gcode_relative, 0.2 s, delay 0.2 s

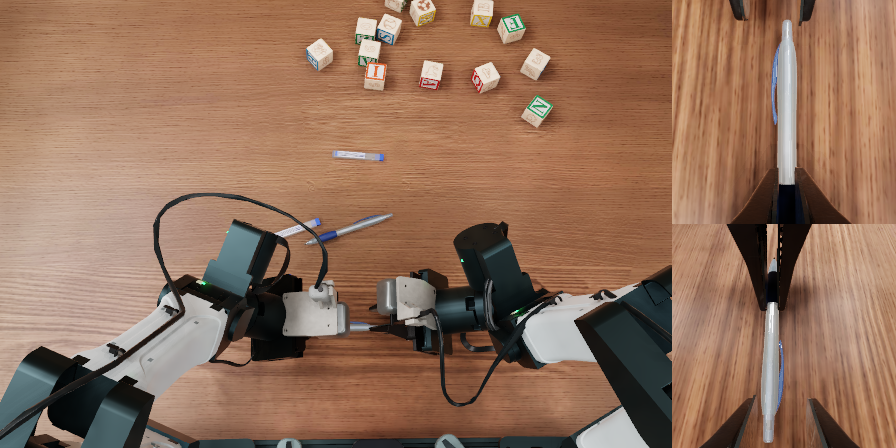R 185 -10 30, 0 84 -54, 100 0 0, 26. L 179 78 19, 0 -57 -82, -100 -2 1, 10. Camera 30 54 898, 32 -1 -95, -1 -100 0

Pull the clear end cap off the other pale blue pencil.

T1 G91 G1 X-0.8 Y-0.4 Z-0.1 A-0.2 B-0.2 C0.0 S26.2
T2 G91 G1 X0.1 Y-1.4 Z0.6 A-0.4 B-0.1 C-0.1 S7.8
